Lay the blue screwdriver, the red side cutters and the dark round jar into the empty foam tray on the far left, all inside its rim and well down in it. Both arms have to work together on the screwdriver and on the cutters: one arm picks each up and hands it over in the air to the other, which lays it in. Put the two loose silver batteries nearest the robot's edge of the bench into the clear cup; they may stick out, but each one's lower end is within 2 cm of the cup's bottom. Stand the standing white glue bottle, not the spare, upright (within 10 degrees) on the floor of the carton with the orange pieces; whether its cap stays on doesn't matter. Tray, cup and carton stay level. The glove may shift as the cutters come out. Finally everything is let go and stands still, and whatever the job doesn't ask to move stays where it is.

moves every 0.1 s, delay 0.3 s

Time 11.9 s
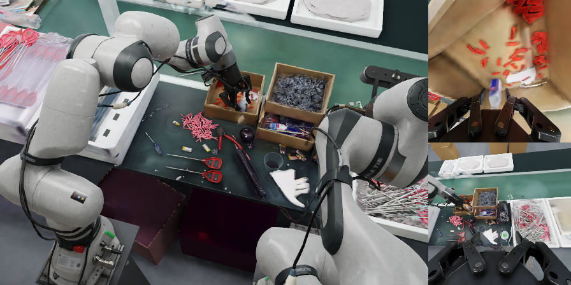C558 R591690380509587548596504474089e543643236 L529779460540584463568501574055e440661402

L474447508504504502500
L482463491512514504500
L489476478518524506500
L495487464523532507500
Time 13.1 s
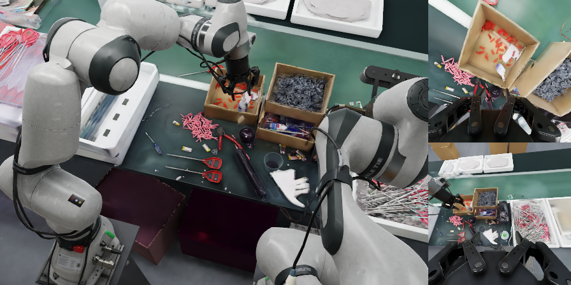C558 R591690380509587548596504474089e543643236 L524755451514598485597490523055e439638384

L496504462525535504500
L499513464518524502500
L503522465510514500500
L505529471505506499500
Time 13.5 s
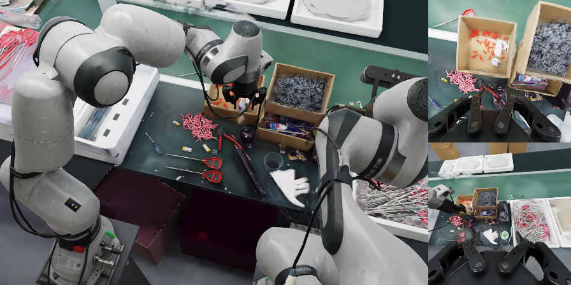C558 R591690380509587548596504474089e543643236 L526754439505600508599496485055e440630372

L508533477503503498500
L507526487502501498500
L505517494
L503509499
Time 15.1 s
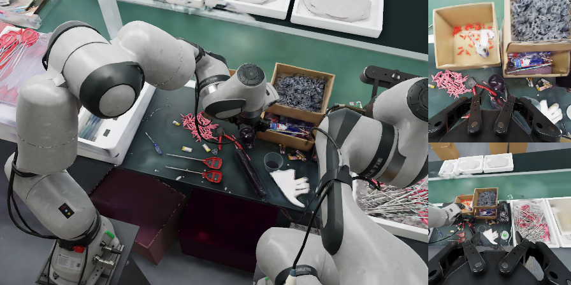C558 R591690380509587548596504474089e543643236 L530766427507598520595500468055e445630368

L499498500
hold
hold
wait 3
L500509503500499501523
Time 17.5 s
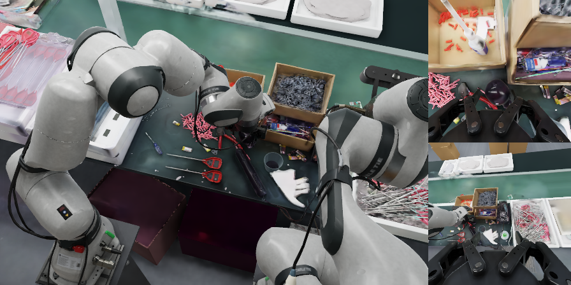C558 R591690380509587548596504474089e543643236 L529784431506598519595500470078e453640376

hold
L499497500
L498497500
L498498499
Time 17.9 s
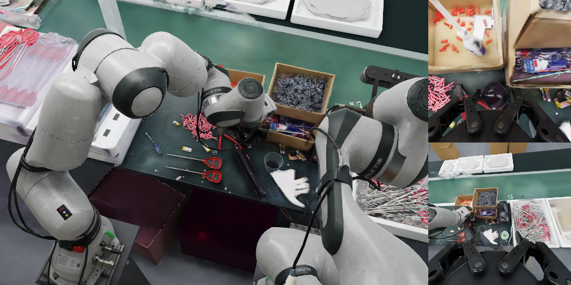C558 R591690380509587548596504474089e543643236 L531786431506598519595500470078e454642377

L498498499
L498498499
L498498499
L498498499
L498498499
L498498499
L498498499
L497499499
L497499498
L497500498
L498500499
hold
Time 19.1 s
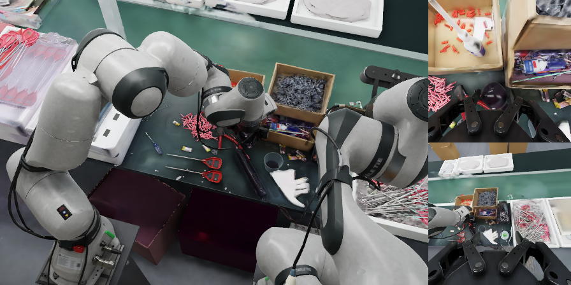C558 R591690380509587548596504474089e543643236 L531785432506598520595500470078e454642376

hold
hold
R500500500500500500460 L500500500500500500460
R500500500500500500460 L500500500500500500460
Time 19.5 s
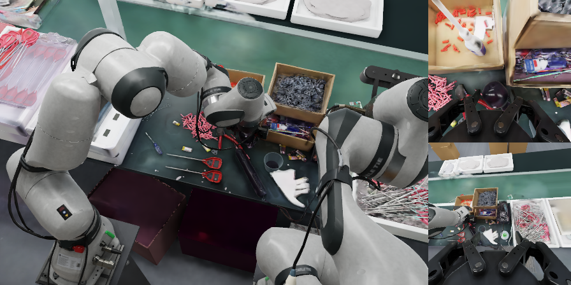C558 R591690380509587548596504474089e543643236 L530785431506598520595500470078e454641376

R500500500500500500460 L500500500500500500460
R500500500500500500460 L500500500500500500460
R500500500500500500460 L500500500500500500460
R500500500500500500464 L500500500500500500460
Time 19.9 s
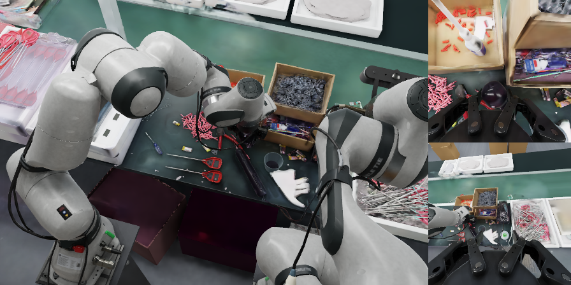C558 R591690380509587548596504474072e543643236 L530785431506598520595500470064e454641376

R500500500500500500473 L500500500500500500460
R500500500500500500483
R500500500500500500492
hold
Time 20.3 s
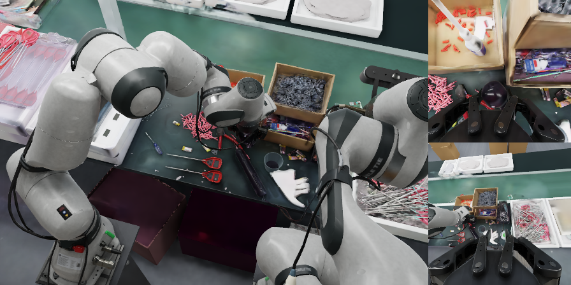C558 R591690380509587548596504474035e543643236 L530785431506598520595500470063e453641376

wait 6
L498488499
L495476498
L492459497
L488446496
L484429496
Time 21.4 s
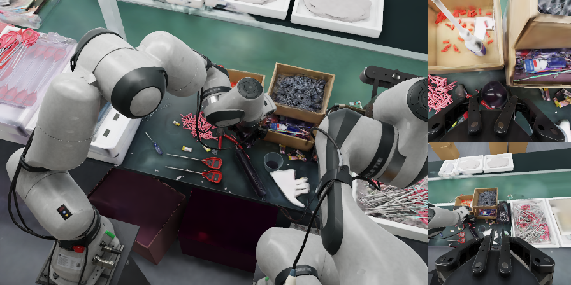C558 R591690380509587548596504474022e543643236 L530784431506598520595500470063e453640376

L481418495
L472415499
L463417502
L446435510497501501490
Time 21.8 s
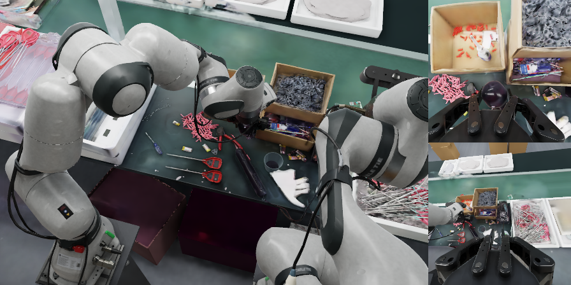C558 R591690380509587548596504474022e543643236 L529769432507597522596500471063e446633371

L433453517497501501490
L424475523497501501490
L420490527497501500490
L420498529497502500490
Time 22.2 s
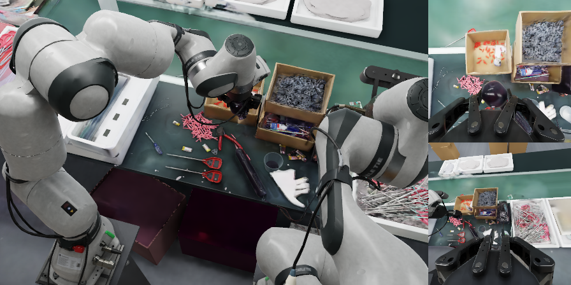C558 R591690380509587548596504474022e543643236 L518745436506597522596501472063e433622360

L424500531497502499490
L428499533498502498490
L430498534499502497490
R491508506499496500500 L431498535500503497490
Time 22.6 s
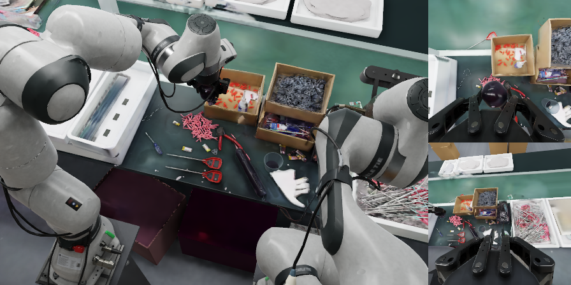C558 R591690380509587548596504474022e543643236 L493741446503598521596503474063e423618355

R483515512499492499500 L431497536500503497490
R467529522498484499500 L431497537500503497490
R456540531497478498500 L432497538500502497490
R448549537496475498500 L432498540500502497490
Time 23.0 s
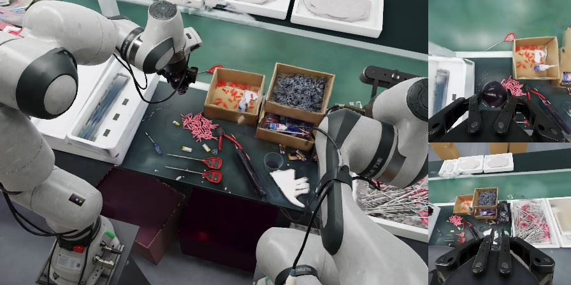C558 R590691380509587548597504475022e544643236 L468741457503598520597503474063e418617354

R445553540496473499500 L433498542501502497490
R445554542496472499500 L433498545501503497490
R446554542495472499500 L433499548500503498490
R447555543495472499500 L433502551500503498490
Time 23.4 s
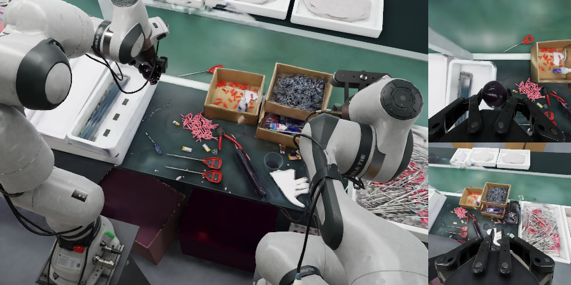C558 R578701387502588547600501495022e553639240 L443740466503598519597502475063e414617355

R447555543495472499500 L433504552
R448555544495472498500 L433505551498502498490
R449554546495472498500 L432505551498502498490
R450554548495473497500 L433505552498503498490
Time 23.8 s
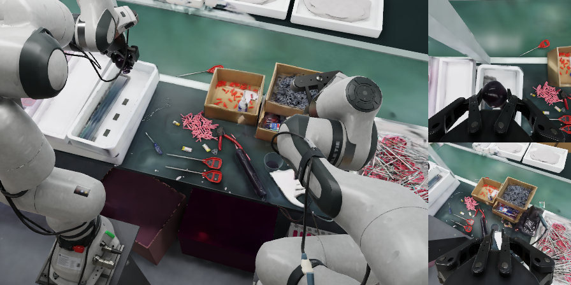C558 R560716398490590543597500523022e564627255 L420739477504598521597502475063e411618359

R450555550495473496500 L433506552498503498490
R453558550495473495500 L447517545498503498490
R455561550496472495500 L461528539498503498490
R463561548497476494500 L482541529498503498490
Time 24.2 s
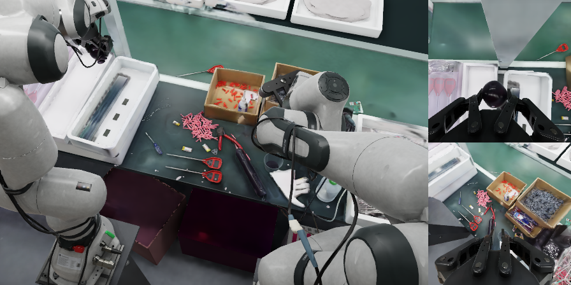C558 R542731407479591535587501550022e569617281 L396738488503598521597502476063e408621368

R470561546499481494500 L496549522498504497490
R476560542500488494500 L503549519499504497490
R479559537501493495500 L505546518501503497490
R481560532501496496500 L504538517502503498490
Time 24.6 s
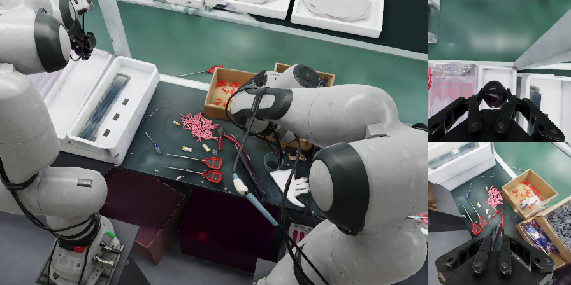C558 R527747416471593524571504570022e559616309 L382745494502598520597502477063e405626378

R482560529501497497500 L504531516502502498490
R486556526501498497500 L504522515502502498490
R490551525 L504516514502502497490
R495535521 L504510514502503497490
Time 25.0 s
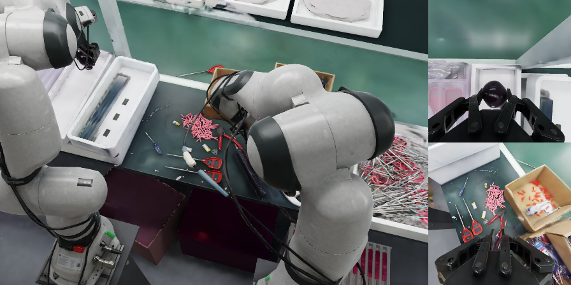C558 R519763423472594522566502575022e540621327 L382757495503598518597502476063e405631385

R498520517 L503507514502503497490
R500508514 L503505514502502498490
R500500511 L504505513502502498490
R500498509 L504506513502502498490
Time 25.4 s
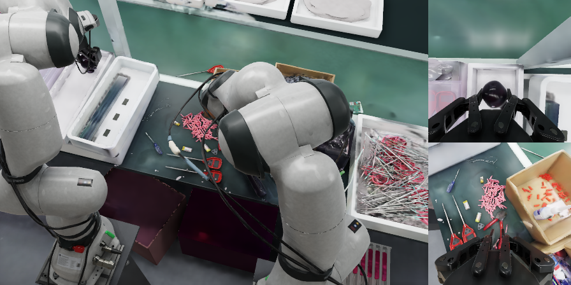C558 R516777427474594520565502576022e531629337 L382761495503598518597502476063e404633387

R500499506 L504506512502502498490
R500501503 L503506511501502498490
L502505508
L500503505
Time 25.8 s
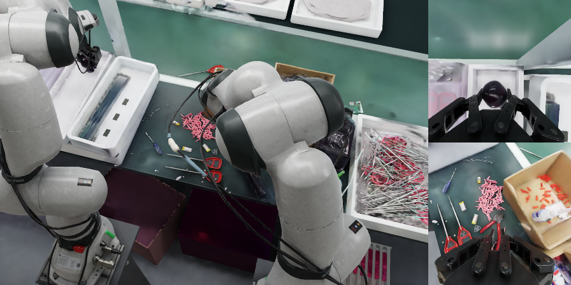C558 R516777429474594522565501576022e530631339 L382761496504598519597501475063e404633387

L500500502
hold
L501499498
L501499498
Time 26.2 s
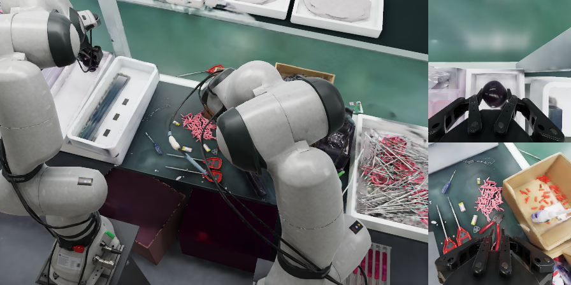C558 R516777430474594522565500576022e530631340 L383762499505598519596500474063e404635389

L501499497
L501499497
L501499497
L501499497
L501499497
L501499497
L501499497
L501499497
L501499497
L500499498
L500499498
hold
R502507497 L500499499500500500515
R503515494 L500499499500500500515
R504520494 L500499499500500500515
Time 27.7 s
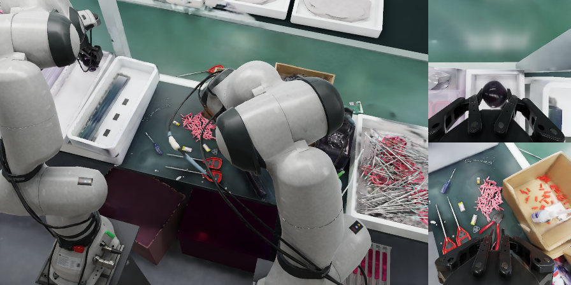C558 R516778430474594522565500576022e530632340 L383762499505598519596500473063e404635389

R503522495 L500499499500500500508
R502520498
R501516501
R500511503
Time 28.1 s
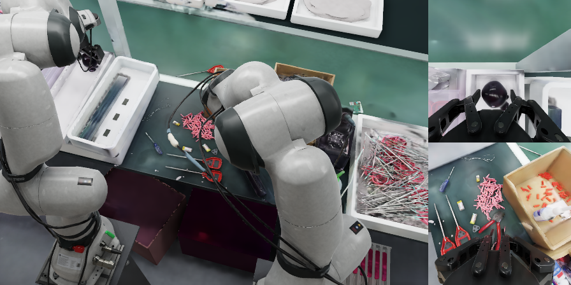C558 R516781429474594522566500576022e529633341 L383762499505598519596500473078e404635389

R500508504
R500507504
R499506503
R500505502
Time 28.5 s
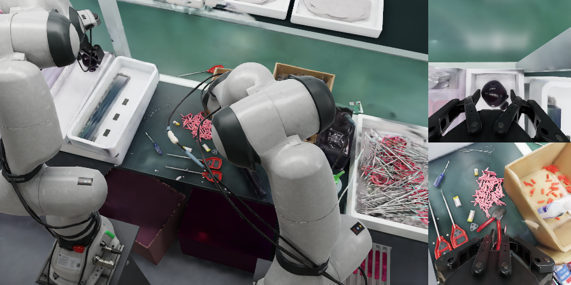C558 R517785428474594522565500576022e528635344 L383762499505598519596500474078e404635389

R500503502
R500502502
R500501502
R500501502
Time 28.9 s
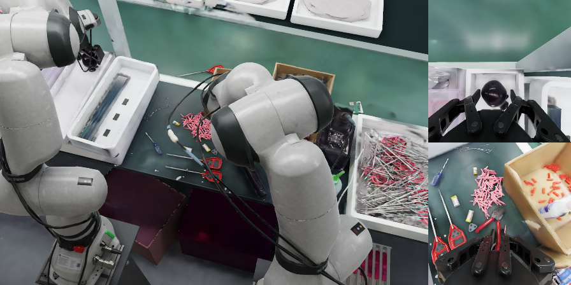C558 R517787428474594522565500576022e527636345 L383762499505598519596500474078e404635389

hold
hold
hold
hold
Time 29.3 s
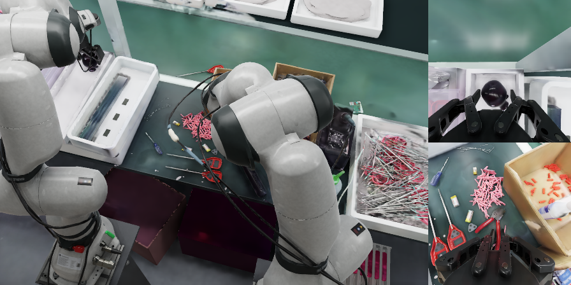C558 R517787428474594522565500576022e527636345 L383762499505598519596500474078e404635389

hold
hold
R499500500500500500478
R500500500500500500478
R500500500500500500480
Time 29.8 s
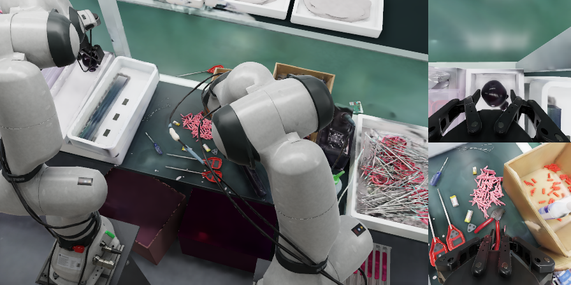C558 R517787429474594522565500576022e528636346 L383762499505598519596500474078e404635389

R500500500500500500489
R500500500500500500490
R500500500500500500490
hold
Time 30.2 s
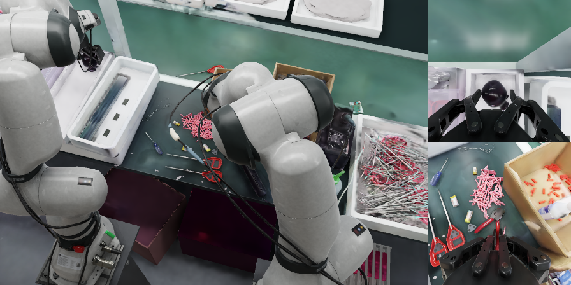C558 R517787429474594522565500576010e528636346 L383762499505598519596500474078e404634389

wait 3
R501497502 L498488498
R502494504 L496476496
R502489505 L495458491
R503484505 L495446486
R503475504 L505434477497499501500
R501466501 L515428469496498501500
R499454496 L539444461491493501500
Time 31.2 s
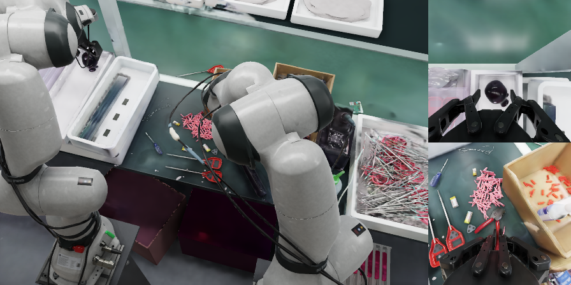C558 R517787430474594523565500576010e528636345 L382755499506598521597500474078e404632386

R496446490 L560462456486489501500
R492440483498500502490 L573480454483487502500
R487438478497500503490 L578490456483486503500
R478441477496499503490 L577494458483486504500
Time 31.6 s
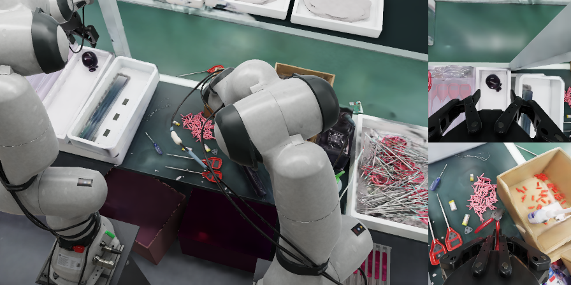C558 R518780434476594524565497576010e530634343 L388736493507598517597497476078e405624374

R471446478496498503490 L575493460483485504500
R465453480496498503490 L577492463483485504500
R462459482495497502490 L574490465483485504500
R461463484495497502490 L572488467483485504500
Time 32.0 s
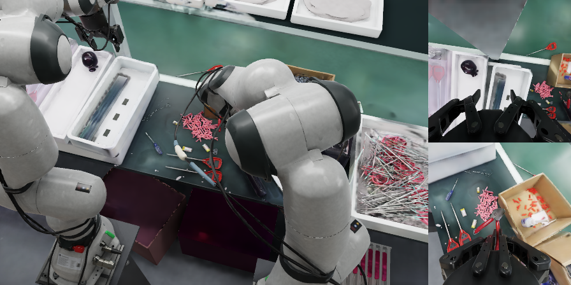C558 R515764435476594525564496577010e534626334 L413731479507600500599493488078e410621367

R462464487495497501490 L572488469484485504500
R467468490496498501490 L575488470484485503500
R472471492496499500490 L578490471483484502500
R484481491496500500490 L580492472482484502500
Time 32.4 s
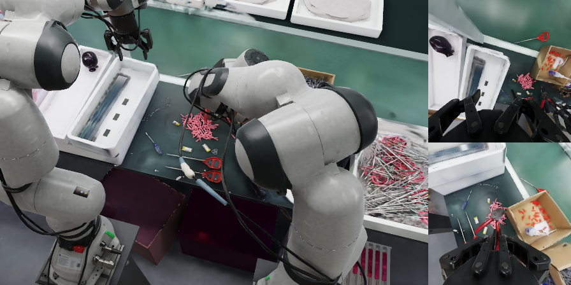C558 R503752434473593524561497579010e537622327 L437728466507598483600494502078e415620366

R494489490496500500490 L581494473482484502500
R501495489496500500490 L573506474484486502500
R504497489496500499490 L565518474486488502500
R503497489496500499490 L545530477490491502500
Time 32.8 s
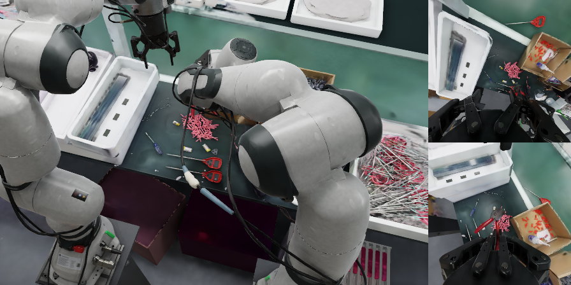C558 R493744434472593523559498580010e538621324 L460723454509594468599496516078e419622367

R503497489496500499490 L529537481494493502500
R501496490497501500490 L515529491497495501500
R500496492 L508519498499496501500
R500498494 L505510503501496501500
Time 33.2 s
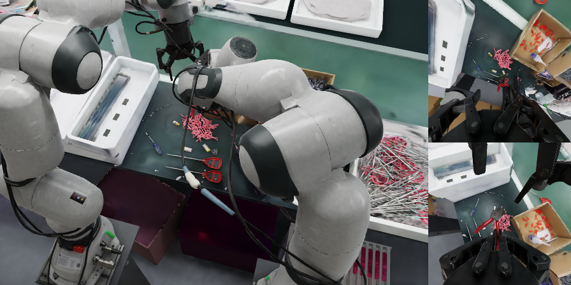C558 R494744434472594522559499581010e538621324 L478727445512590457597499525078e424624371

R501500495 L505505506501496501500
R502502497 L505505506501496500500
R502502498 L505505506501496500500
L504505505501497500500
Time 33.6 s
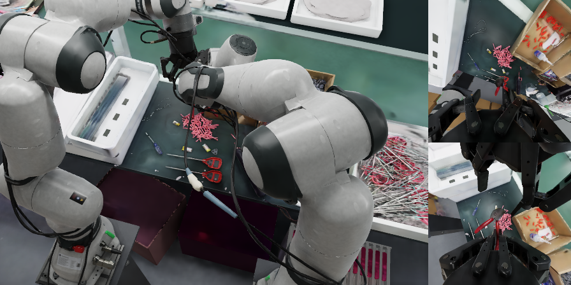C558 R494743432472594520560500580010e540620323 L480732442512588455597500526078e425625373

L503504503
L502504501
R500500502 L501502500
R500500502
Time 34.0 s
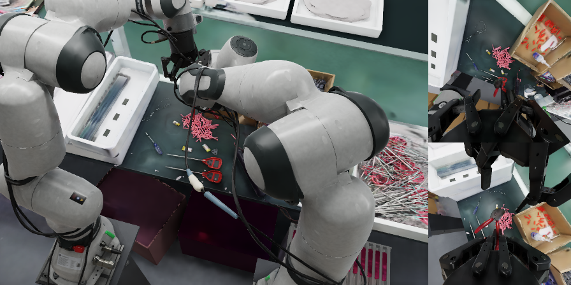C558 R494743431472594520560501580010e540620323 L481732443513589456596500528078e425625373

hold
hold
hold
hold
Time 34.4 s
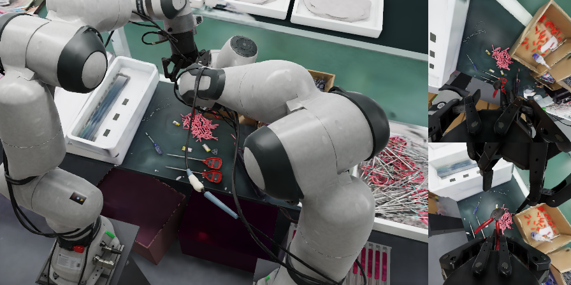C558 R494743431472594520560501580010e540620323 L481733443513589456596500529078e425625373

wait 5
L502508496500501500477
L503517491500501501477
L504524488500501501480
L504528486500501501490
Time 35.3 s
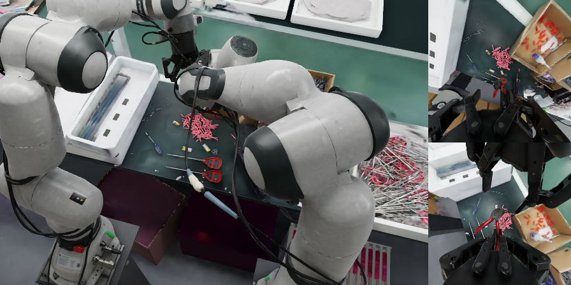C558 R494743431472594520560500580010e540620323 L481733443513589456596500529076e425626373

L503527487
L503524488
L502516492
L501509495
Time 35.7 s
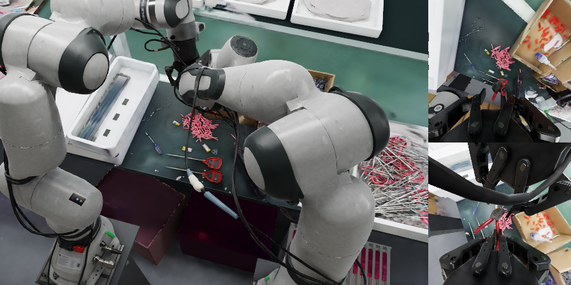C558 R494743431472594520560500580010e540620323 L482739440512589456596501528054e426626373

L501504498
L501502499
L501502499
L501502499
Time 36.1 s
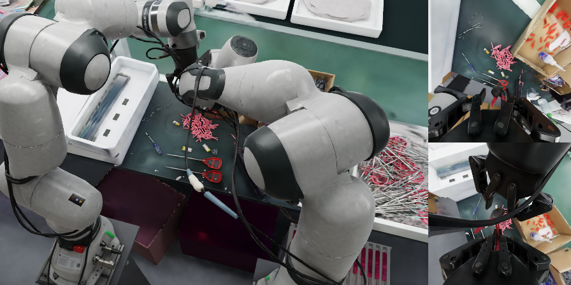C558 R494743431472594520560500580010e540620323 L483743438512589456596502528054e427626373

L501502499
hold
hold
hold
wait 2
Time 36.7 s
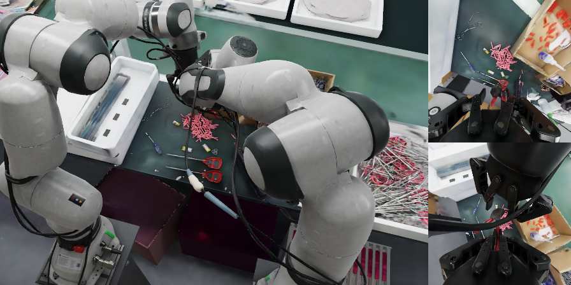C558 R494743431472594520560500580010e540620323 L483744438512589456596501528054e427626373

L500500501500500499460
L500500500500500499460
L500500500500501499460
L500500500500501499460
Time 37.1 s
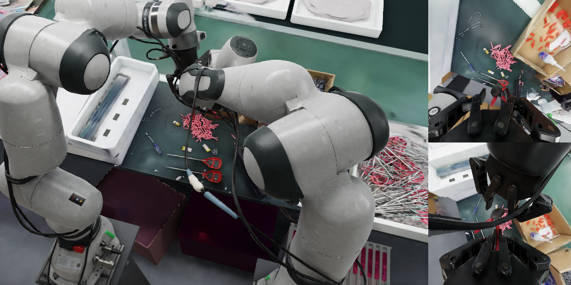C558 R494743431473594520560500580010e540620323 L483744438512589456596501529053e427626373

L499500499500501500469
L499500499500501500470
L499500499500501500470
L499500499500501500470
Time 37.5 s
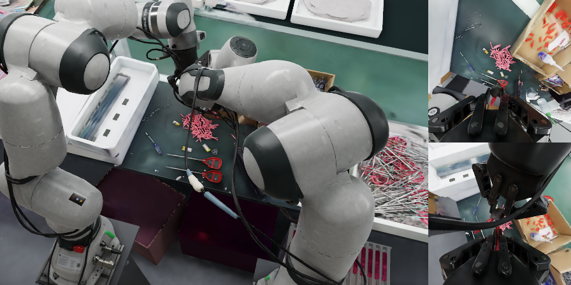C558 R494744431473594520560500580010e540620323 L483744438513589456596500529031e427626373

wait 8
R500499501500499500514
R500499501500499500512
R500499501500499500512
hold
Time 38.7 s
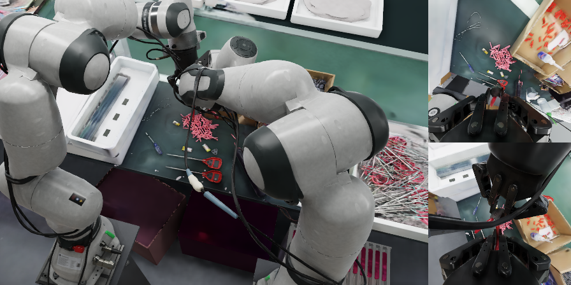C558 R494744431472594520560500580010e540620323 L483744438513589456596500528031e427626373

R497500499 L500498501
R497500499 L500498501
R497500499 L500498501
R497500499 L500498501
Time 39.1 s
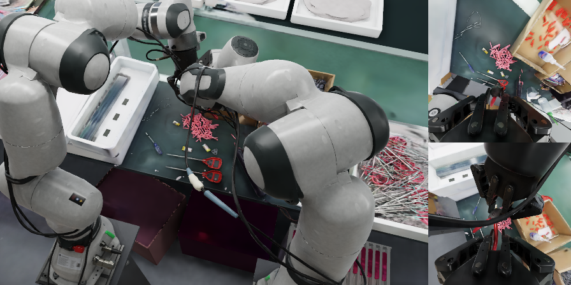C558 R495743432472594521560500580023e540620323 L483744438513589456596500527031e427626373

R498500499 L500498501
R498501498 L500498501
R499502498 L500498501
R502492495 L500498501
R505483494 L500498501
R509471491 L485498502500502501490
R512461488 L469498504500506501490
R504462483497503498500 L443498506500512501490
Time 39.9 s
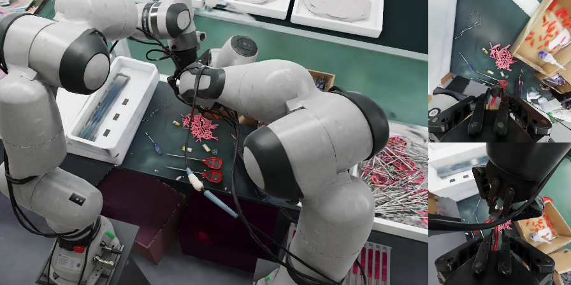C558 R494743432472594521559500581023e540620322 L483744438513589456596500527031e426626373

R495468478496506497500 L424497507500517499490
R483487478495507496500 L411497506499521499490
R474504480494508495500 L406497504499522498490
R468517483494508493500 L407497503499523498490
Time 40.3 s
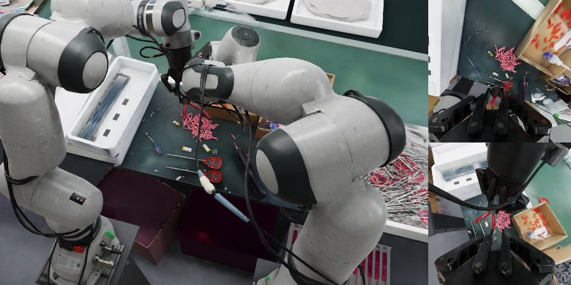C558 R495735431473594520559500581023e544618319 L474744439508589456598502522031e425625373

R467524488494508492500 L409498502499524498490
R467527492494509491500 L410498501499524498490
R467528495494509491500 L411498501499524498490
R468528497494509491500 L411498501499524498490
